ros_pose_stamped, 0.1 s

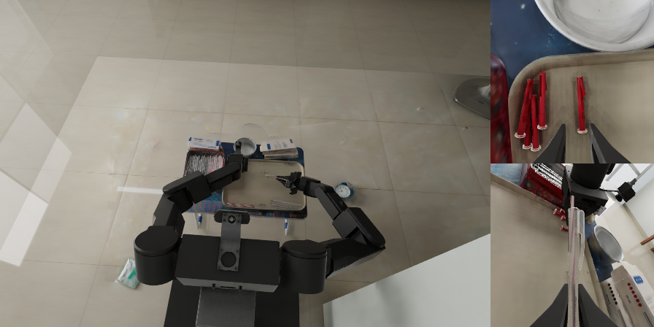R 465 -170 89, 39 87 -29, 78 -15 61, 8. L 540 28 32, 35 0 -94, -1 -100 0, 20. Camera -180 -43 1248, 52 2 -85, 7 -100 1
right_pose: {position: {x: 0.4649, y: -0.1697, z: 0.0886}, orientation: {x: -0.486, y: -0.639, z: -0.581, w: 0.135}}
right_gripper: {position: 0.0082}
left_pose: {position: {x: 0.5405, y: 0.0276, z: 0.0320}, orientation: {x: 0.984, y: -0.007, z: 0.178, w: 0.000}}
left_gripper: {position: 0.0198}

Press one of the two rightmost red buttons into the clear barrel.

right_pose: {position: {x: 0.4649, y: -0.1696, z: 0.0888}, orientation: {x: -0.485, y: -0.639, z: -0.581, w: 0.135}}
right_gripper: {position: 0.0023}
left_pose: {position: {x: 0.5385, y: 0.0255, z: 0.0298}, orientation: {x: 0.985, y: -0.009, z: 0.173, w: 0.003}}
left_gripper: {position: 0.0204}
